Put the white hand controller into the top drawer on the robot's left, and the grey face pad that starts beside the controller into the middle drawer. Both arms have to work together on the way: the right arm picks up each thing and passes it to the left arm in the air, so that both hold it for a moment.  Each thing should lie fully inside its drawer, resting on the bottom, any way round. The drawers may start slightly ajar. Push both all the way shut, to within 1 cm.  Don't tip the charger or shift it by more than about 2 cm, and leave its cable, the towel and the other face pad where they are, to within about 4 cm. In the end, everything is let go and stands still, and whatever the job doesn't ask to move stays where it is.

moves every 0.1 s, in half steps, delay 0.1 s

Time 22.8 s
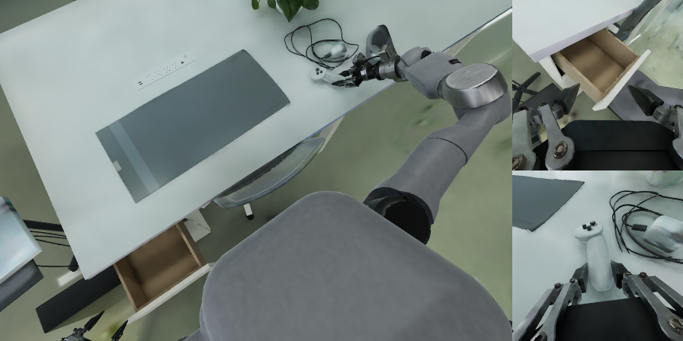C572 R582727425436570531543500590042e621620329 L394725207532567567595480475088e437624125

R498478499
R496472500
R494472499
R490470497
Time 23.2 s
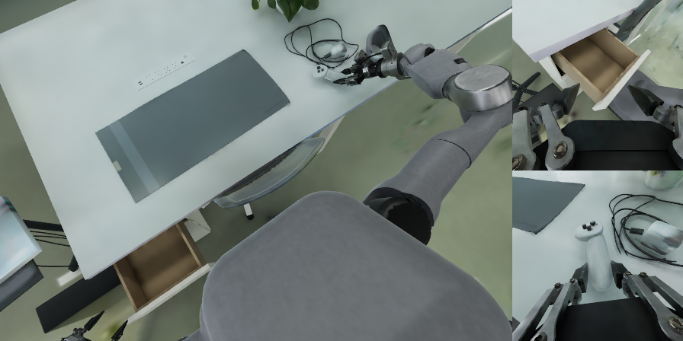C572 R583723425436570531543500590042e624619326 L394725207532567567595480475088e437624125

R487470498
R483468498
R481468498
R479468497
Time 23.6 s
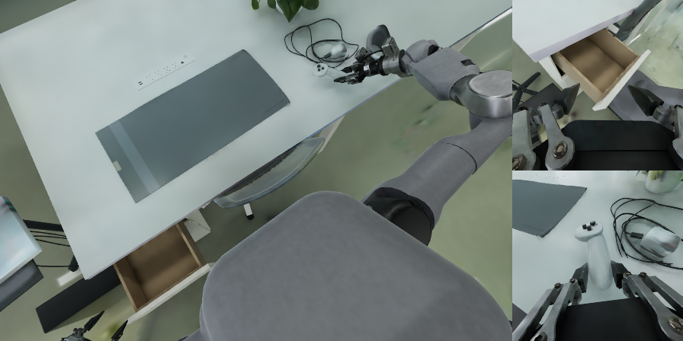C572 R582719423436571530543500590042e628619322 L394725207532567567595480475088e437624125

R479468499
R479466499
R481466498
R481466498
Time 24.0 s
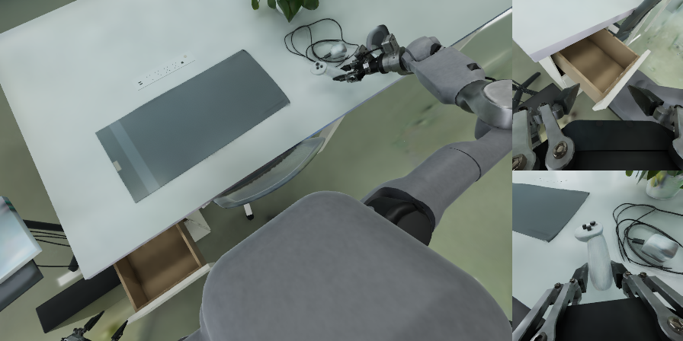C572 R579715422436571530543500590042e632620317 L394725207532567567595480475088e437624125

R479468497
R478468496
R478468494
R480470495
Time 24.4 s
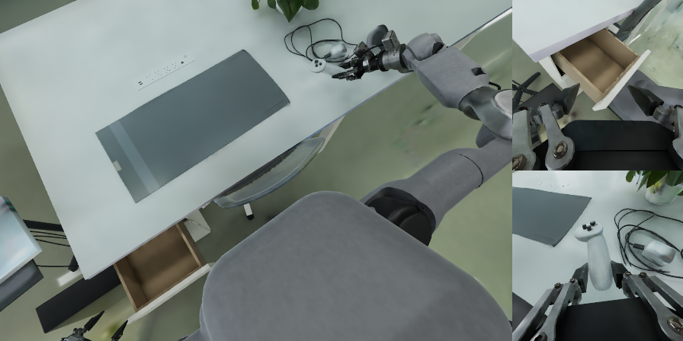C572 R577710420436571531543500590042e635623313 L394725207532567567595480475088e437624125

R482470496
R487476496
R487482498
R491490500
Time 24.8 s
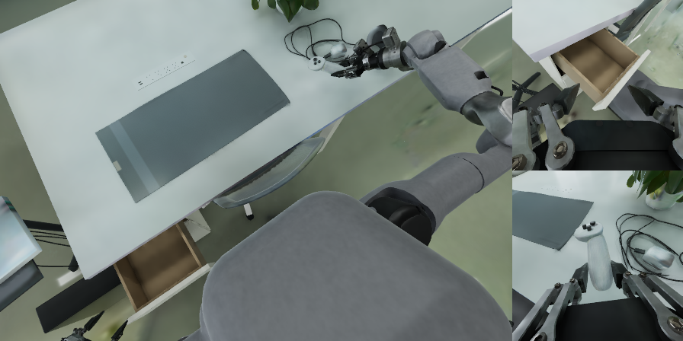C572 R575706419436570531543500590042e637625310 L394725207532567567595480475088e437624125

R496494500
R497496501
R497496501
R497496501
R497496501
hold
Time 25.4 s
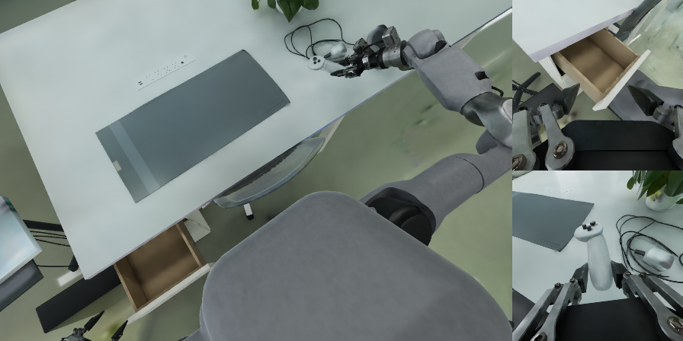C572 R574705419436570531543500590042e637625310 L394725207532567567595480475088e437624125

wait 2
R475490501503494499490e496494509
R411464504512480494490e482480527
R323430499526458488490e467462551
R238400473539436483490e446446570
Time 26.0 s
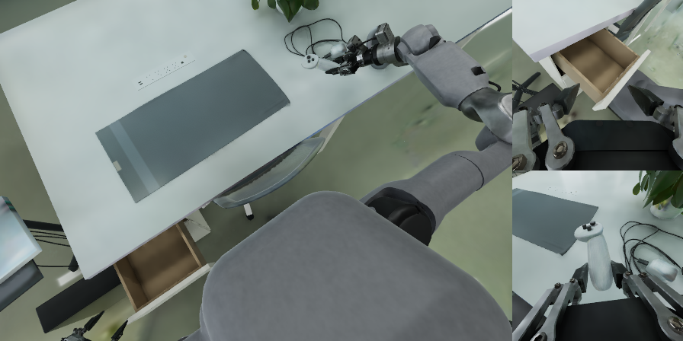C572 R564701420435570529535493593042e635623313 L394725207532567567595480475088e437624125

R179384425547422485490e430432581
R293424438530448492490e451454550
R288430396532444493490e443452550
R249428339546428491490e420440559
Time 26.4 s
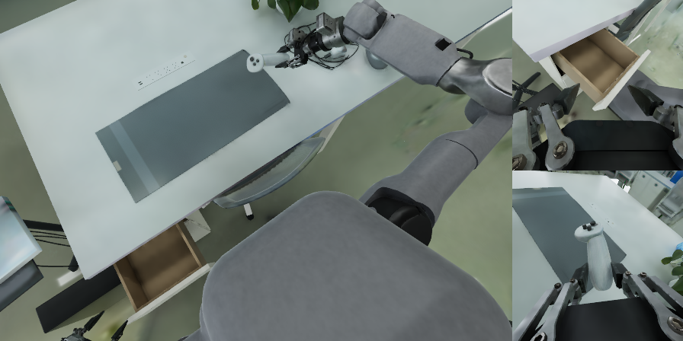C572 R515683410431570520493467594042e623612326 L394725207532567567595480475088e437624125

R291434353533438496490e435450546
R323448328530440499490e433454538
R326462289538432499490e418450540
R362464318526444501490e437460529
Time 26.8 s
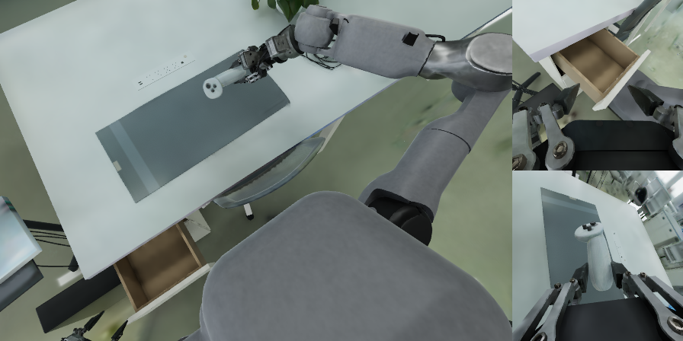C572 R475671379428569507455445571042e611603334 L394725207532567567595480475088e437624125

R408480336520454501490e446468520
R425486346521458503490e447470519
R438488348514460502490e453474515
R478498436506484501490e480490506
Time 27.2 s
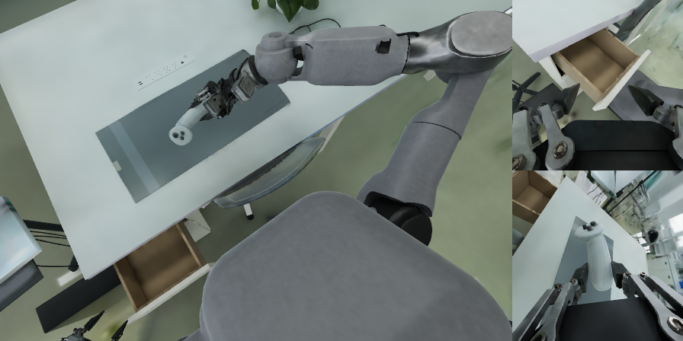C572 R455666345427568493436436542042e599596339 L394725207532567567595480475088e437624125

R494498488
hold
hold
R498500504
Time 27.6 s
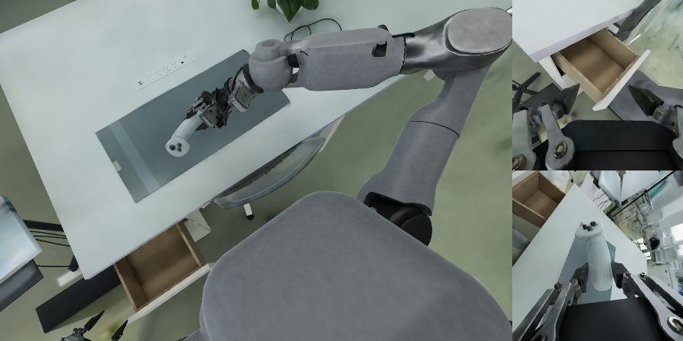C572 R453666340427568491434435538042e597595340 L394725207532567567595480475088e437624125

R498500504
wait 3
L494496513501502503500e491500505
L480482550503506504500e471500515
L464462602506510505500e443502530
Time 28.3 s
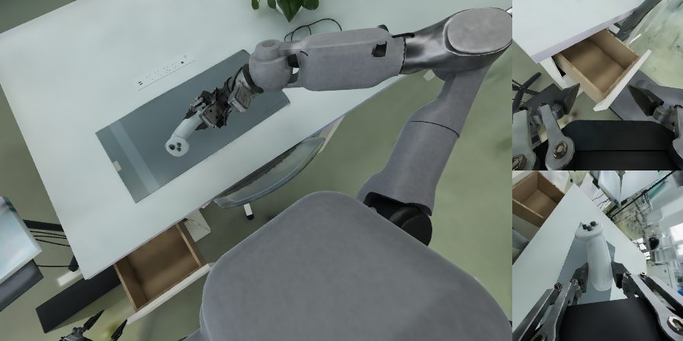C572 R453666340427568491435435538042e597595340 L393724209532567567595481474088e435624127

L455438654510512507500e419502548
L461416695513516506500e403500567
L483398727513522506500e391498587
L515384749515526505500e389496606
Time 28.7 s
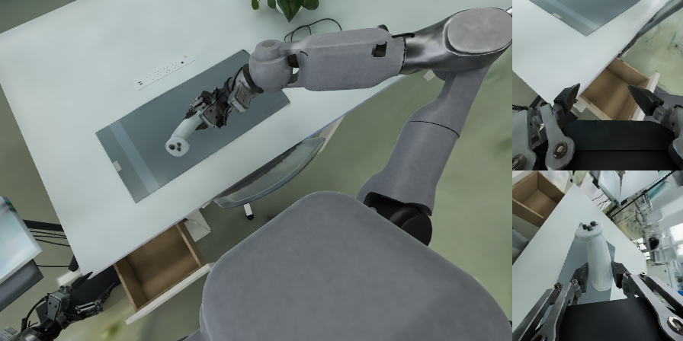C572 R453666340427568491435435538042e597595340 L385712242535564568593486465088e419624138

L553370754516528503500e393492620
L591366744514530502500e405490632
L626366725513532500500e417486640
L652370696512532499500e434482641
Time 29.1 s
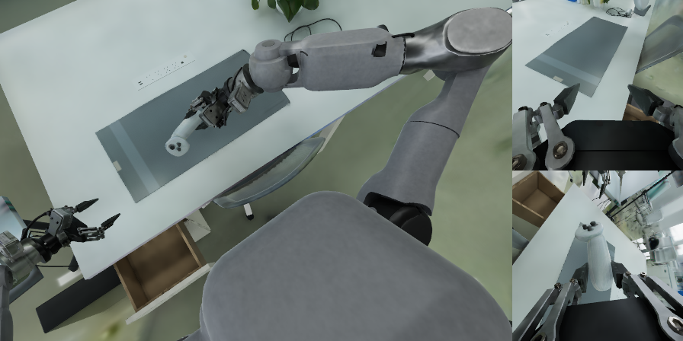C572 R453666340427568491435435539042e597595340 L397686292548558566584491447088e399622162

L663380659509530500500e451482634
L662396620505528498500e466482621
L645416586504524497500e479484603
L611440556503518499500e489488577
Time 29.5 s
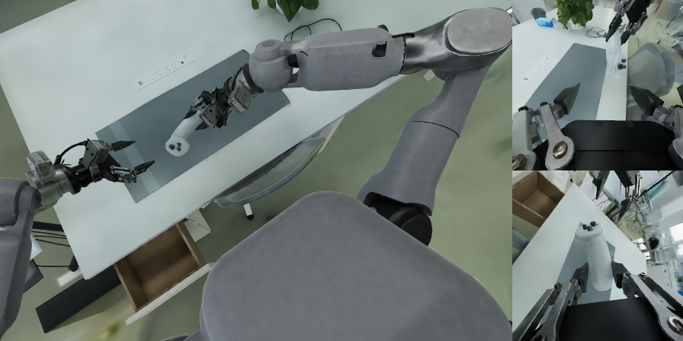C572 R453666340427568491435435539042e597595340 L429664322561554558572493431088e389619188

L567464528502512501500e496494545
L526484510e498498517
L504496502
hold
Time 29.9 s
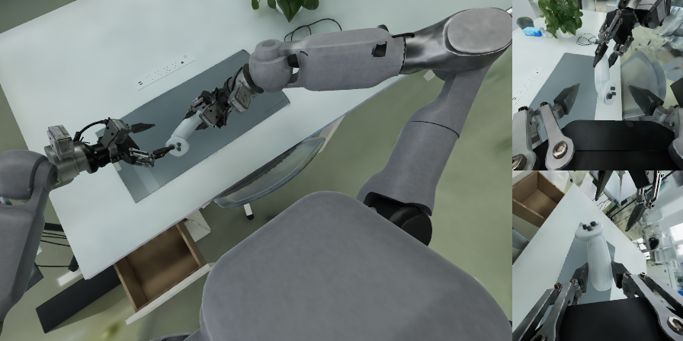C572 R453666340427568491435435539042e597595340 L441657328565553554567494426088e387617197

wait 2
L505506504500500500493
L509510509500500500493
L521518517500500500489
L530524521500500500493
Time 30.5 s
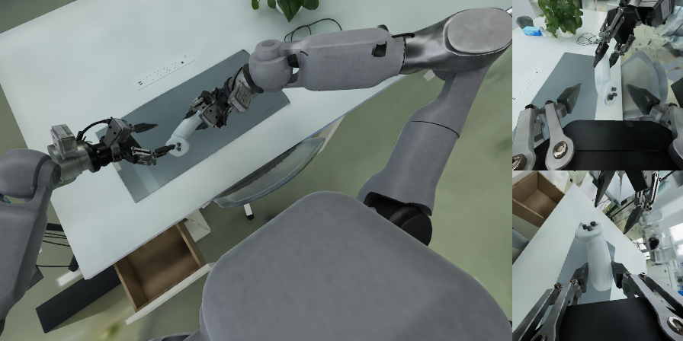C572 R453666340427568491435435539042e597595340 L442659329565553554567494426082e387618199

L536528522500500500489
L532526520500500500492
L524518514498502499495
L519514511498502499494
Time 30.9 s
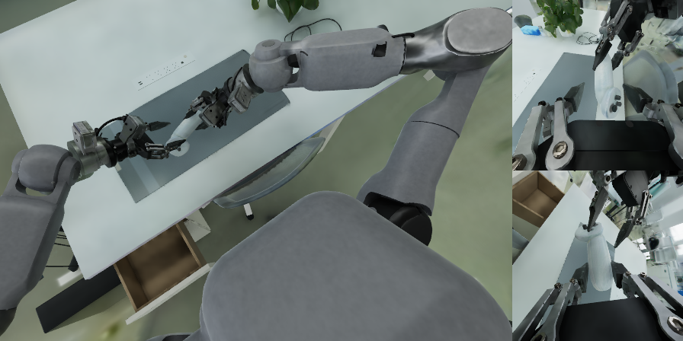C572 R453666340427568491435435539042e597595340 L448663334565553554567494426071e387619203

L514512513500500500495
L513514511e501492512
L512510508e501490512
L510508507
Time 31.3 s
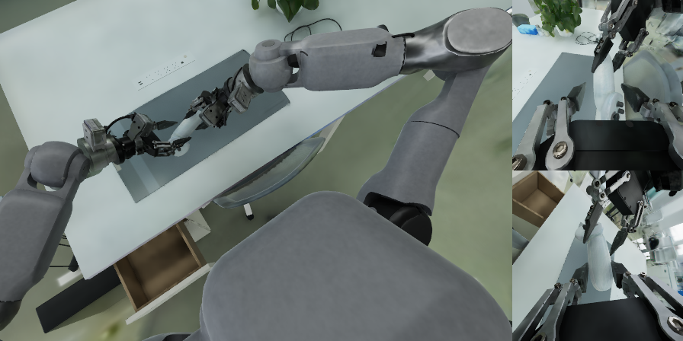C572 R453666340427568491435435539042e597595340 L451666336565553554567494426066e387619206

L506504505
L507504503
L506506505
L511508505
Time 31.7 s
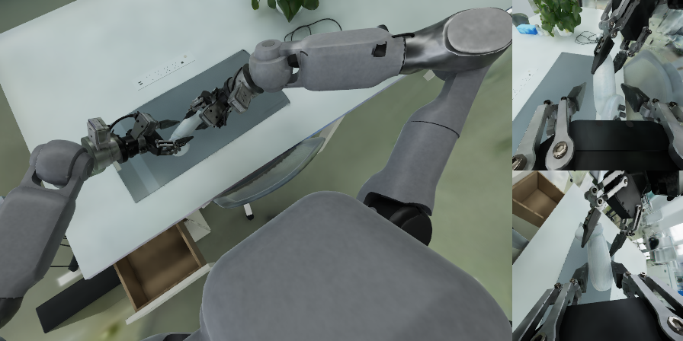C572 R453666340427568491435435539042e597595340 L452667337565554554567494426066e387618208

L509508504
L504504502500500500460
L502502501500500500460
L502500501500500500460
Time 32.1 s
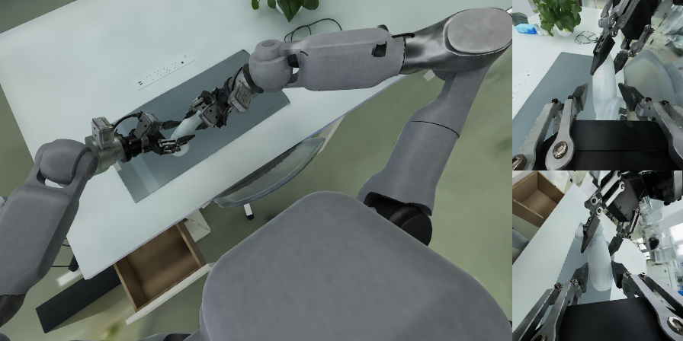C572 R453666340427568491435435539042e597595340 L453667338565554554567494426050e387619209

L500500500500500500460
L500500500500500500460
L500502500500500500460
hold
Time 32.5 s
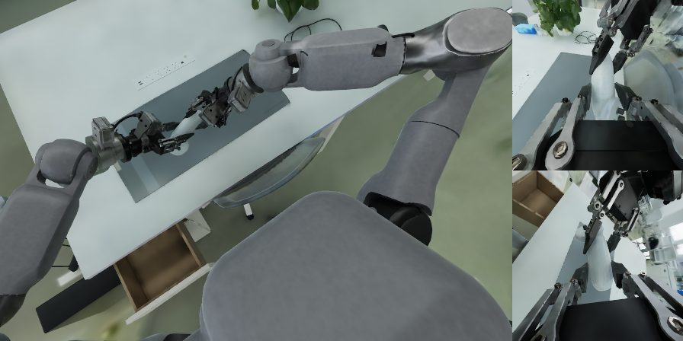C572 R453666341427568491435435539042e597595340 L453667338565554554567494426043e387619209

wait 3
L500500500500500500514
L500500500500500500510
L500500500500500500508
hold
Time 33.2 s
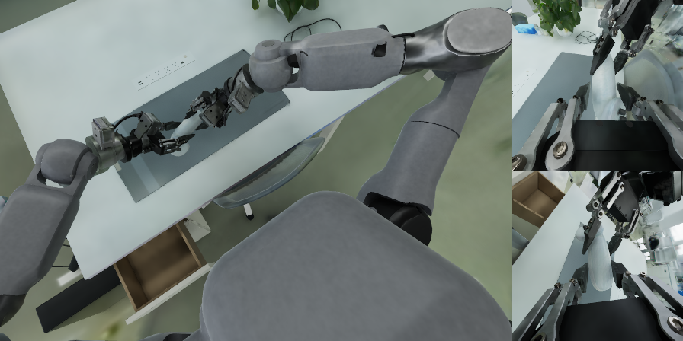C572 R453666340427568491435435539042e597595340 L453668338565554554567494426051e387619209

hold
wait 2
L499500502495500506500
L501500503488500512500
L502494505488502516500
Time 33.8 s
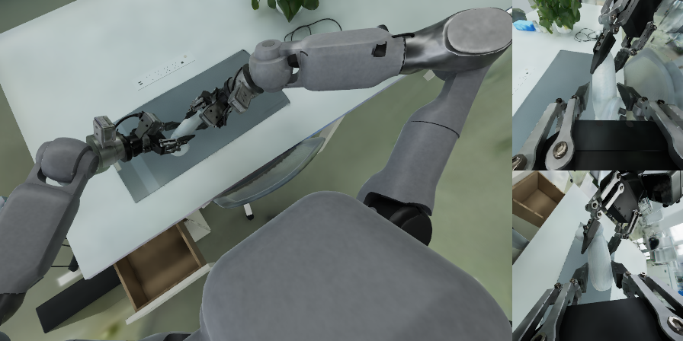C572 R453666340427568491435435539042e597595340 L453668338563557552567493426052e387618210

L500494504489502514500
L499496502494500508460e506466516
L497496501498500504460e504476506
L496500498499500502460
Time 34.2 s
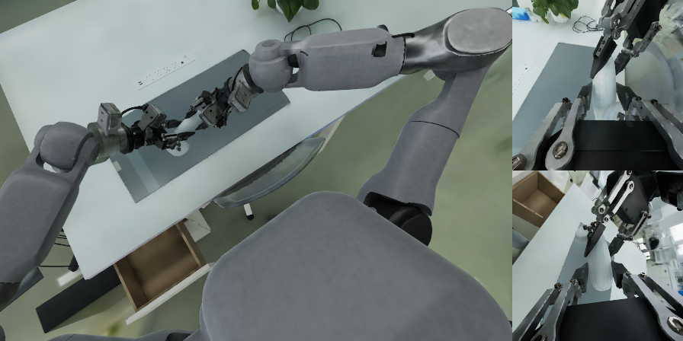C572 R453666340427568491435435539042e597595340 L454667339559565548567494426040e388612215

L498500499499500502463
L498500499500500500463
L498500499500500500463
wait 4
R502500501500500500540
R502498501500500500540
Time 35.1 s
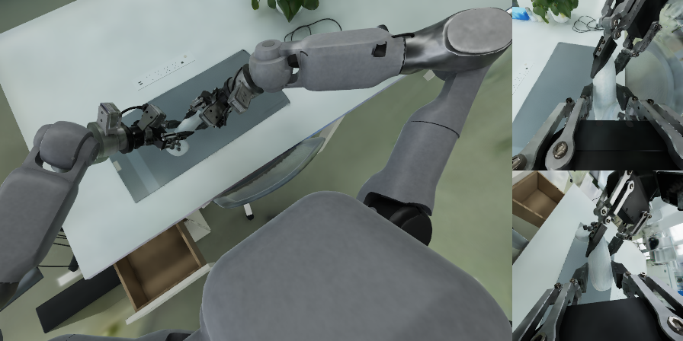C572 R453666340427568491435435539043e597595340 L454667338559565548567494426038e388611215

R502498501500500500540
R500498500500498500527
R506494501500500500512
R513488502500500500505
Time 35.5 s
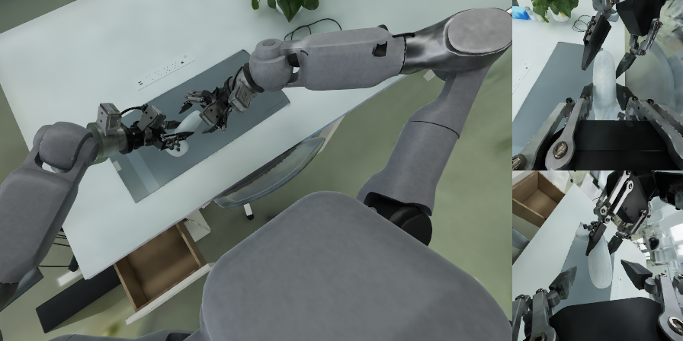C572 R453666341427568491435435538085e598595340 L453668338559565548567494426038e388611215

R518482500
R520478501
R512484497
R512484497
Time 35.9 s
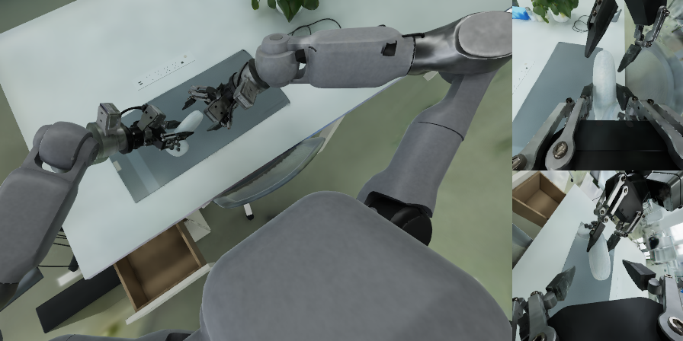C572 R457663341427568491435435539088e601595338 L453668338559565548567494426038e388611215

R517482497
R513484500
R510486498
R512486497
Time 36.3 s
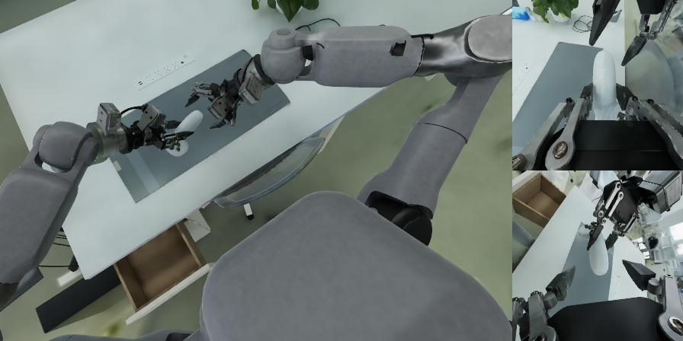C572 R459660342427568491435435539088e604596337 L453667338559565548567494426038e388611215

R508488497
R502494496
R501498494
R500498496
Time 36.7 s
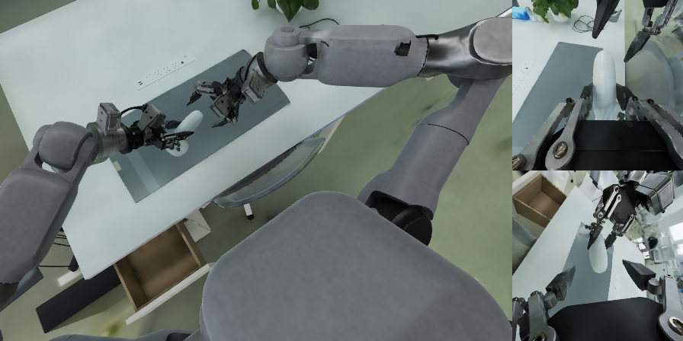C572 R461659342427568491435435538088e606596336 L453667338559565548567494426038e388611214

R500498496
R500500496
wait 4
L489504495499500502490e499498493
L458518477501498507490e497496470
L411536450501496516490e496494436
L375552419500496522490e498496403
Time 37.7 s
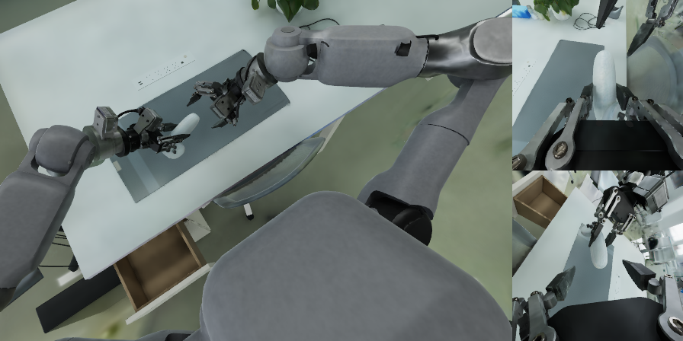C572 R461659341427568491435435538088e606596336 L448670335556567549568497426038e388611210

L360566390499498524490e504500382
L354580356497498525490e515508363
L364592326490500524490e528518351
L387598306488502521490e542528349
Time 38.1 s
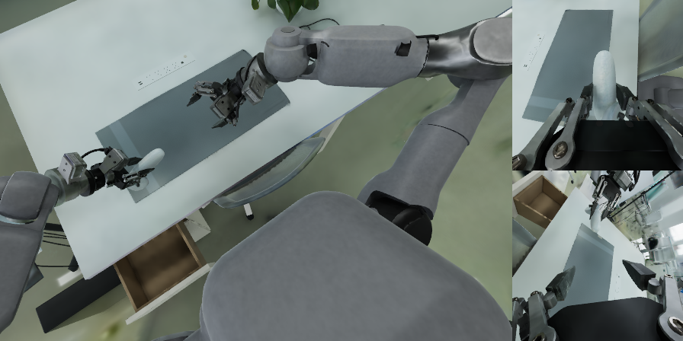C572 R461659341427568491435435538088e606596336 L419684311542577548568509427038e390612186

L419604296486504515490e553540353
L453610293484506510490e565552360
L489608306484510506490e573562377
L519600327486512502490e576564397
